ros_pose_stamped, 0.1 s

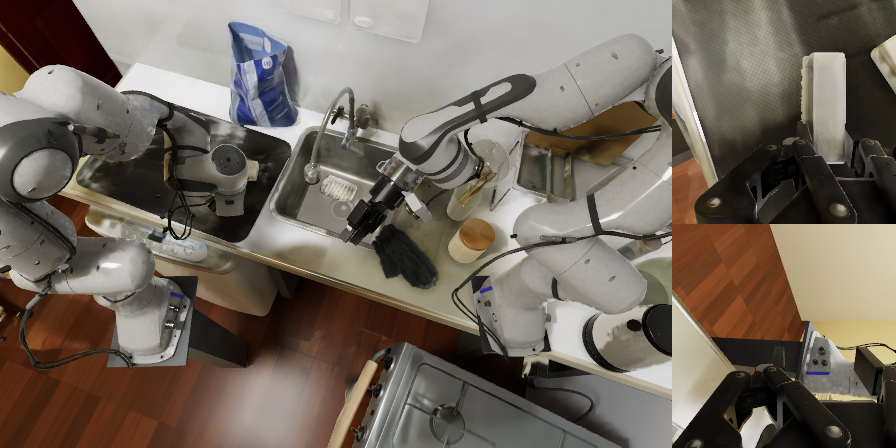R 102 -44 200, -63 63 -45, -21 42 88, 63. L 297 299 47, 23 25 -94, 76 -64 2, 31. Camera -245 -2 1070, 41 -1 -91, -2 -100 0
right_pose: {position: {x: 0.1018, y: -0.0438, z: 0.1999}, orientation: {x: 0.269, y: -0.808, z: -0.468, w: 0.236}}
right_gripper: {position: 0.0632}
left_pose: {position: {x: 0.2969, y: 0.2990, z: 0.0472}, orientation: {x: -0.893, y: -0.416, z: -0.158, w: 0.065}}
left_gripper: {position: 0.0313}

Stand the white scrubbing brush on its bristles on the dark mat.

right_pose: {position: {x: 0.1019, y: -0.0427, z: 0.2002}, orientation: {x: 0.272, y: -0.806, z: -0.469, w: 0.236}}
right_gripper: {position: 0.0627}
left_pose: {position: {x: 0.2925, y: 0.2953, z: 0.0266}, orientation: {x: -0.894, y: -0.419, z: -0.142, w: 0.069}}
left_gripper: {position: 0.0000}
